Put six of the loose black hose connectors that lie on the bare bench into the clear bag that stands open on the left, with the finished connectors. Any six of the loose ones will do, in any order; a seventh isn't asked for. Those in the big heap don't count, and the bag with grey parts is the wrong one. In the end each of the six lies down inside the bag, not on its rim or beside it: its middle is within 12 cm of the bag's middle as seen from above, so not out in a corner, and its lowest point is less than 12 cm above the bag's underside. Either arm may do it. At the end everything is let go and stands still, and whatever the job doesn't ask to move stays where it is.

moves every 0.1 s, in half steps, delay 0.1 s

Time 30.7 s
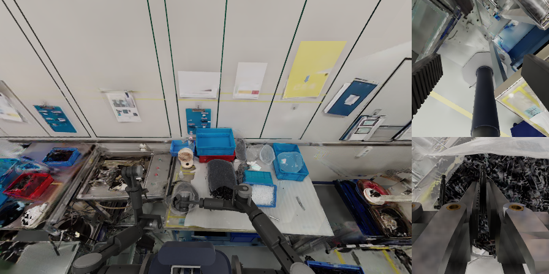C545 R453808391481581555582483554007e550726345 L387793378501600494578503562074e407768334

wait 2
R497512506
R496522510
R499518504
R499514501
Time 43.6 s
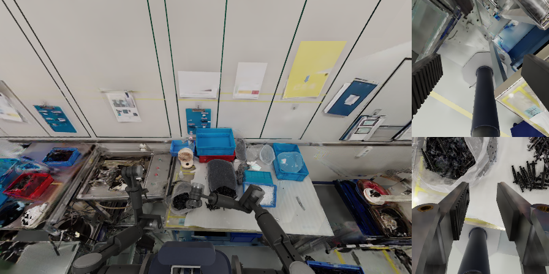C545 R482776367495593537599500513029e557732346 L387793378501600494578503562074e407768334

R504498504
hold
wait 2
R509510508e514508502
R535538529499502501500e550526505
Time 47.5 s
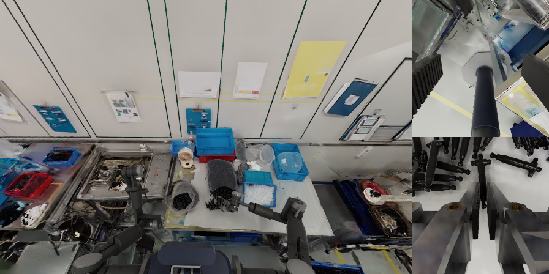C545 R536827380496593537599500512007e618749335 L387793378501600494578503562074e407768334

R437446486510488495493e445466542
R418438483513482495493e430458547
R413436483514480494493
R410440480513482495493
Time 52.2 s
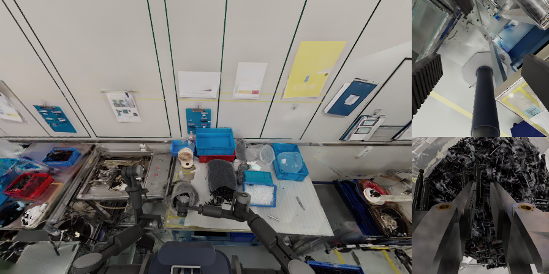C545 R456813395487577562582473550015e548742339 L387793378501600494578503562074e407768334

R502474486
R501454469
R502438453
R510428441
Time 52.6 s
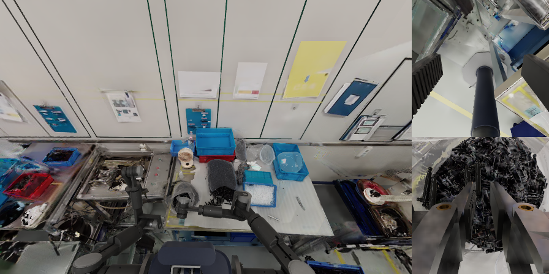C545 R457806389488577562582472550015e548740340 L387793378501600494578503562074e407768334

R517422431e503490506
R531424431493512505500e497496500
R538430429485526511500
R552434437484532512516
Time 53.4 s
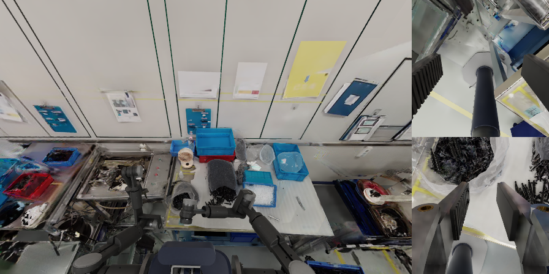C545 R476778363498586551596488524029e549737341 L387793378501600494578503562074e407768334

R503494497e506486508
R503498503
hold
hold
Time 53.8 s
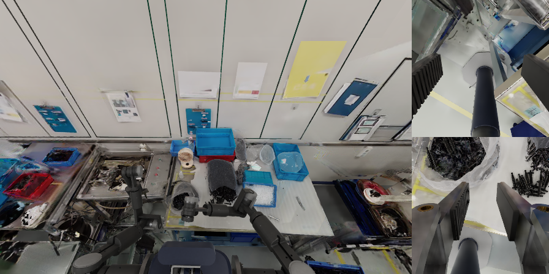C545 R478776361498587549597491520029e550736342 L387793378501600494578503562074e407768334

R509512511499502501500e514508502
R534542537494508503500e550528508
R571582562489516506500e592552508
R608616577488522508500e632570504
R640634578488524508500e655576490
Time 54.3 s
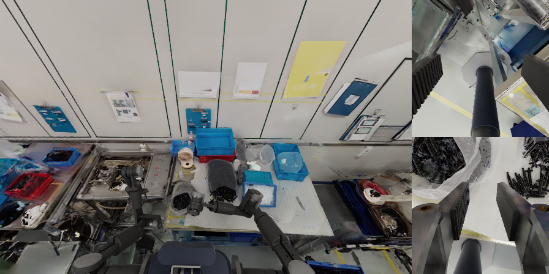C545 R487788371498589545599496513029e562742343 L387793378501600494578503562074e407768334

R656640566487524505500e660572475
R662630550490524502500e648558465
R636602529492520500500e620542463
R591564513496512499500e575522474
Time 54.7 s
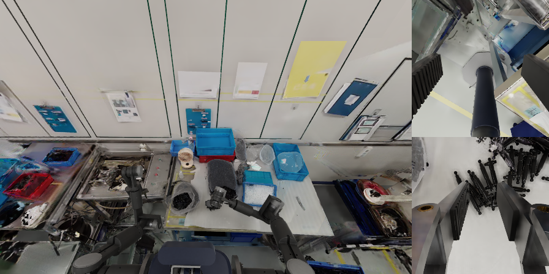C545 R516814384500592539600501498029e591755339 L387793378501600494578503562074e407768334

R541526505e533508487
R513506501
hold
hold
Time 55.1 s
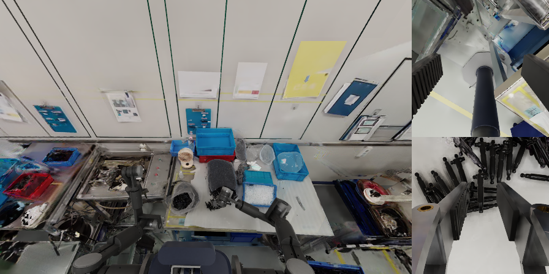C545 R524820385502593538600501494029e599758336 L387793378501600494578503562074e407768334

hold
R497512500500498500488
R496524502500496500488
R499524499497498500492
R501520499
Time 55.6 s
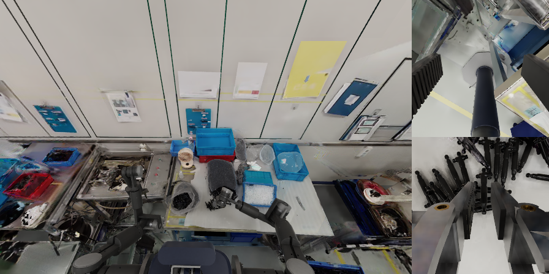C545 R523822385501593538600501496016e599759335 L387793378501600494578503562074e407768334

R500518500
R500514500
R501512499e506490505
R500508500e506488508
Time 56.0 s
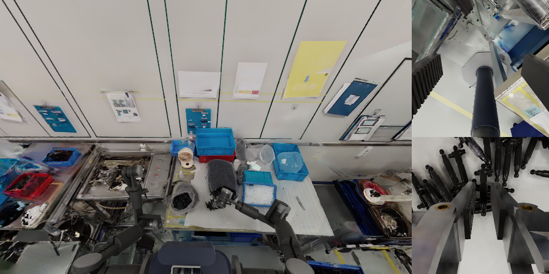C545 R523826385500593537600501496016e600760334 L387793378501600494578503562074e407768334

R503502503
R500500500501500499483
R500500500500500500483
R500500500500500500492
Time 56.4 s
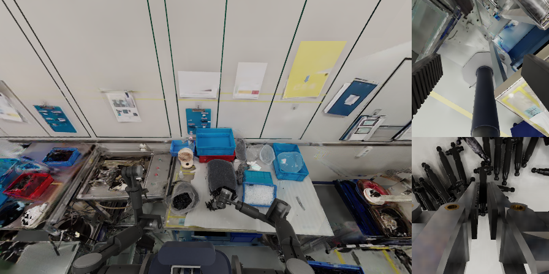C545 R523827385501593537600501496008e600759335 L387793378501600494578503562074e407768334

R501500501500500500493
R497500500500500500493
R500500500500500500493
R497490497
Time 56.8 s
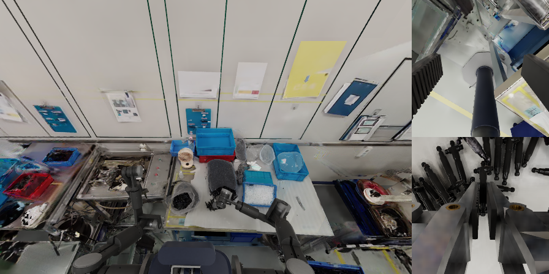C545 R523827385501593537600501496007e600758335 L387793378501600494578503562074e407768334

R493480496
R475464488504496498493
R461452481507490498493
R438440470511482497493e456468528
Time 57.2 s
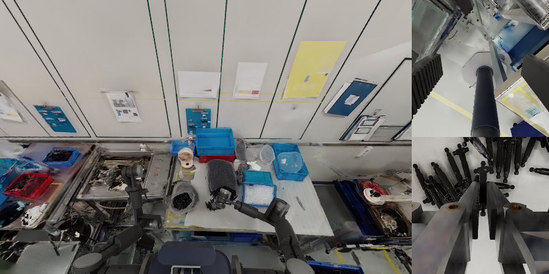C545 R521822383501592538600500498007e597757337 L387793378501600494578503562074e407768334

R426436465514480494493e439462531
R415434466514478494493
R411436465514476494493
R411436465514476494493
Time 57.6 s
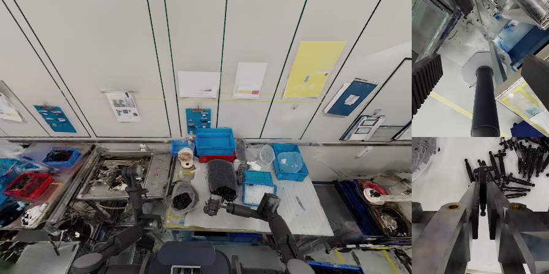C545 R506809376500589546599494511007e585750342 L387793378501600494578503562074e407768334

R409438466514476494493
R406440469515478495493
R406440469515478495493e414448508
R406440469514476494493e415444504
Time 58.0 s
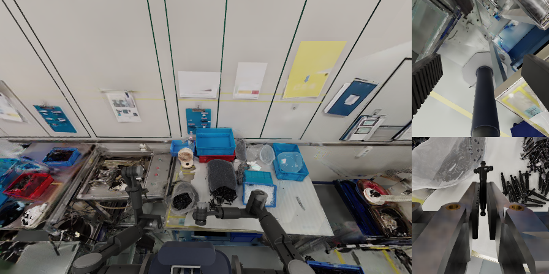C545 R488797369496583555596487526007e567743344 L387793378501600494578503562074e407768334

R407438478514478494493
R418450480514478494493
R431458483514478494493
R464476492508488497493
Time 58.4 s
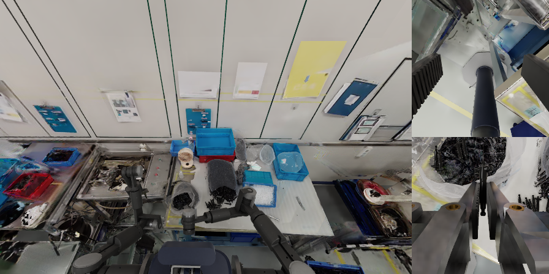C545 R471786364490578562589479540007e552734344 L387793378501600494578503562074e407768334

R490492496
hold
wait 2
R492510512e500502500
R471534541497500500493e498510496
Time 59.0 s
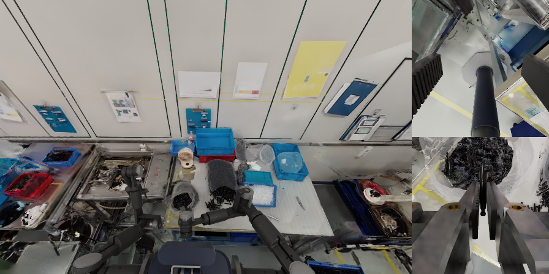C545 R467784364489576564587477543007e549733343 L387793378501600494578503562074e407768334

R458564578e498520493
R461586605e498526490
R477594612e499526489
R492584598e500522492
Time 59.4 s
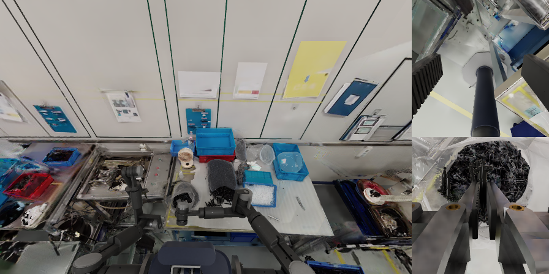C545 R459797382488577563587478543007e549736342 L387793378501600494578503562074e407768334

R500554562501502499493e500514494
R507524525e500506497
R500506503
hold
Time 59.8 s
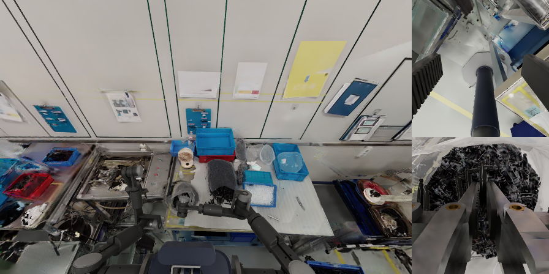C545 R458807393489576564588477542007e548739340 L387793378501600494578503562074e407768334

hold
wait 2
R499510504
R499522510
R500518508
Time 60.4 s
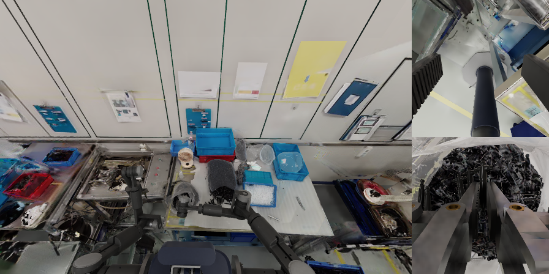C545 R458808394489576564588477542007e548739340 L387793378501600494578503562074e407768334

R500512506
R499514504
R499514504
R499510504
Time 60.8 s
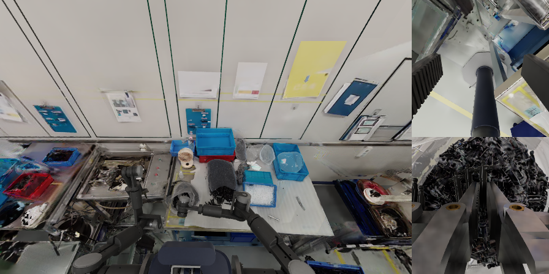C545 R458811396489576564587476542007e548741339 L387793378501600494578503562074e407768334

R500506500499500501514
R501502499500500500509
R501500501500500500507
hold
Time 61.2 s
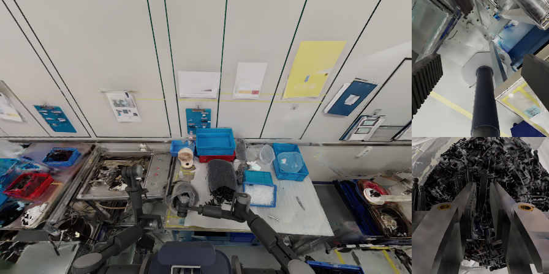C545 R457812396489576564587477543014e548743338 L387793378501600494578503562074e407768334

hold
hold
R501486493
R501472484
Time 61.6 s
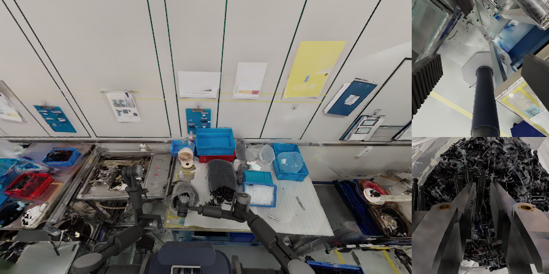C545 R457812396489576564587477543015e548743338 L387793378501600494578503562074e407768334

R501452466
R503436452e502494504
R507424439487498502500e508488510
R518422430473498503500
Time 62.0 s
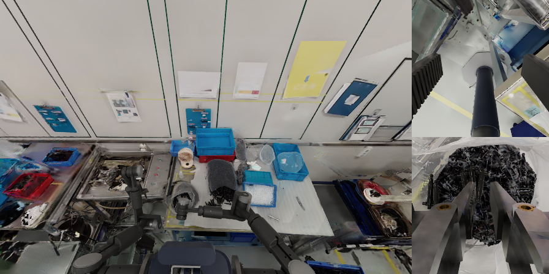C545 R459801387489578562587478543015e549740340 L387793378501600494578503562074e407768334

R537418436472498504500
R554422446473500503500
R569428454473500503516
R579430464473500503516
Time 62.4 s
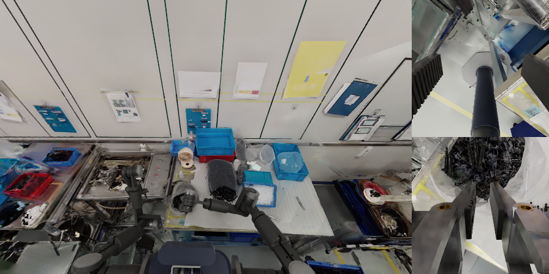C545 R468785372487589543587489548017e554735344 L387793378501600494578503562074e407768334

R573444477470502503512
R563454487470502503500e551472522
R534476496485502502500e533478514
R513492506
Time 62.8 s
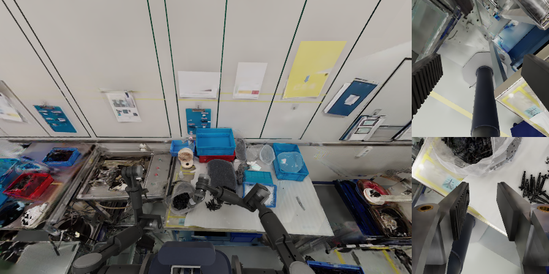C545 R481775366486596524587501550029e564732348 L387793378501600494578503562074e407768334

hold
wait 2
R508518512e514510499
R529566545497500503500e551538498
R565626578e594568488
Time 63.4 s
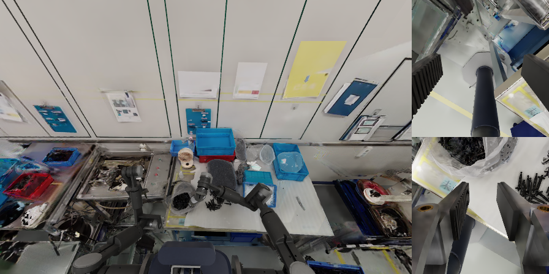C545 R483777369485596524587502550029e569733348 L387793378501600494578503562074e407768334

R603670591e621586474
R627686580e628586460
R627666553498504496500e613570456
R596612525500504494500e573542467
